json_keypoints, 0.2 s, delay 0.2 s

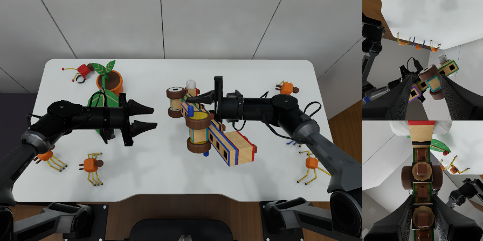R 267 -40 296, 17 96 -23, -68 -6 -73, 31. L 251 75 256, 13 -91 -38, 95 22 -20, 46. Camera -1 -1 854, 38 -1 -93, -2 -100 1
{"right": {"points": [246.9, -155.2, 324.0, 284.5, -38.7, 315.0, 249.7, -41.6, 277.8]}, "left": {"points": [234.6, 184.3, 302.0, 282.1, 82.1, 249.4, 219.4, 67.4, 262.4]}}

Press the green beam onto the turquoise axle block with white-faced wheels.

{"right": {"points": [254.9, -146.7, 309.5, 272.4, -32.7, 275.1, 263.4, -38.2, 258.1]}, "left": {"points": [218.9, 200.5, 305.7, 271.0, 102.2, 249.8, 205.9, 95.3, 240.5]}}
